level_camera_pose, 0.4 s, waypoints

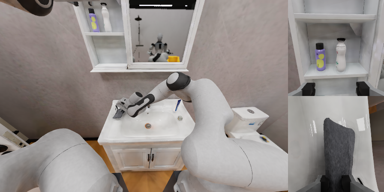R -213 612 642, -61 78 10, -77 -62 13, 15. L -272 -132 551, 2 26 97, 100 -1 -2, 55. Camera 612, 0 55 83, 100 0 0
R447653411439578510423438513015 L432467388502526597600499498055

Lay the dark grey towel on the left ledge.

R446657412439578511422438509000 L432467388503525597600499497056
